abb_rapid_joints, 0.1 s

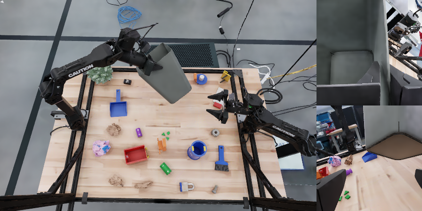R joints -31 7 0 2 -21 13, 73 -226 173, 19 98 -9, 94 -21 -25, 80. L joints 34 91 90 -30 30 -21, 172 20 332, -2 -89 -46, -79 -27 54, 3. Camera -312 22 1031, 40 0 -92, 2 -100 0
T_ROB_R: MoveAbsJ [-30.7,6.6,0.1,1.7,-20.7,13.3], vmax, fine, tool0;
T_ROB_R: g_MoveTo 79.8;
T_ROB_L: MoveAbsJ [34.2,90.6,90.2,-29.9,30.2,-21.2], vmax, fine, tool0;
T_ROB_L: g_MoveTo 2.9;

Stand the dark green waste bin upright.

T_ROB_L: MoveAbsJ [33.3,92.7,92.9,-34.2,28.2,-14.3], vmax, fine, tool0;
T_ROB_L: g_MoveTo 0.0;
